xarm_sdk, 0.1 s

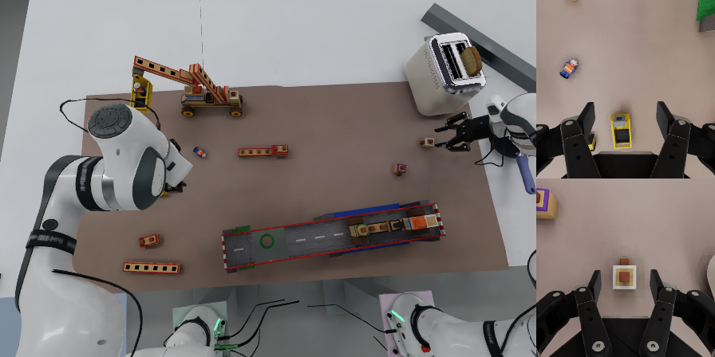R 652 -524 70, 11 49 -86, 98 -19 2, 57. L 517 379 226, 0 0 -100, -100 -7 0, 68. Camera 324 140 934, 23 -2 -97, -5 -100 1
right.set_servo_cartesian([651.7, -523.7, 70.1, 178.8, -30.1, 79.9])
right.set_gripper_position(555)
left.set_servo_cartesian([516.9, 379.3, 226.2, 180.0, -0.1, -86.1])
left.set_gripper_position(657)

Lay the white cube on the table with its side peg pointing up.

right.set_servo_cartesian([648.9, -522.6, 68.2, 179.9, -30.0, 77.7])
right.set_gripper_position(554)
left.set_servo_cartesian([516.9, 379.3, 226.1, 179.9, -0.1, -86.0])
left.set_gripper_position(663)
